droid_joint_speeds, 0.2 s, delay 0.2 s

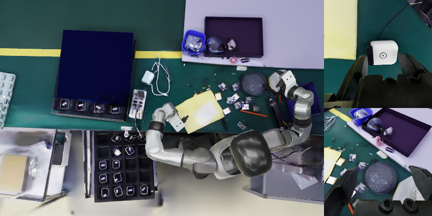R joints 0 -49 -49 -37 21 82 63, 236 -277 162, 74 31 -60, 37 -93 -3, 81. L joints -64 72 -69 2 19 -39 -68, 244 182 24, 0 0 -100, -32 95 0, 46. Camera 70 269 1400, 16 -5 -99, -32 -95 0

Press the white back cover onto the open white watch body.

[0.00, 0.00, 0.00, 0.00, 0.00, 0.00, 0.00, 0.00, 0.00, 0.00, -0.01, 0.00, 0.00, 0.01, 0.00, 0.28]
